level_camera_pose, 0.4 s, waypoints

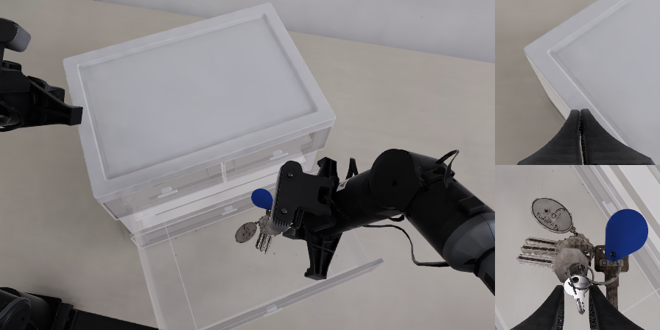R 66 561 180, -45 89 7, 18 1 98, 17. L -253 426 314, 20 77 61, 95 -1 -31, 0. Camera 708, 0 89 45, 100 0 0
R516640295455589507518501598017 L437606328520577561595499469000

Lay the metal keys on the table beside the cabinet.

R543629299464585539555485582000
